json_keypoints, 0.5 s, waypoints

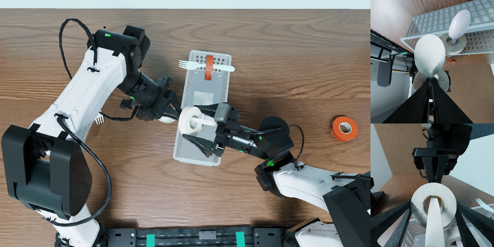R 274 5 183, 36 93 -5, 93 -36 -2, 73. L 288 37 188, -29 -69 -67, 93 -37 -2, 6. Camera 54 25 792, 34 0 -94, 0 -100 0
{"right": {"points": [231.2, -107.2, 188.9, 231.0, 21.5, 184.1, 317.8, -12.2, 182.3]}, "left": {"points": [322.3, 119.3, 267.7, 299.9, 32.0, 187.5, 275.6, 41.5, 188.2]}}

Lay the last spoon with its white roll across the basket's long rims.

{"right": {"points": [232.6, -107.0, 189.4, 223.6, 25.1, 184.7, 328.1, -15.4, 182.4]}, "left": {"points": [322.3, 119.3, 267.7, 297.0, 33.0, 187.7, 278.4, 40.3, 188.1]}}
